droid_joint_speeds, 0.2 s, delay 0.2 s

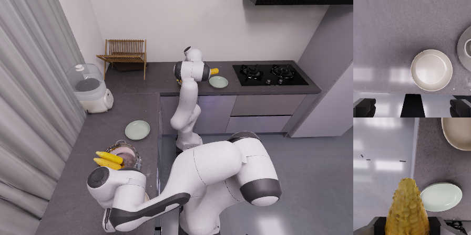R joints -47 -3 -54 -123 -44 123 -36, -196 -825 232, -57 -3 -82, 6 -100 0, 39. L joints 1 -39 -1 -158 1 120 45, 333 303 323, 2 2 -100, 1 -100 -2, 78. Camera 95 530 1119, -2 -68 -74, -100 3 0

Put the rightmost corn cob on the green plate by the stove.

[-0.14, 0.50, -0.15, 0.15, 0.53, 0.54, -0.65, 1.00, 0.00, 0.00, 0.00, 0.00, 0.00, 0.00, 0.00, 0.00]
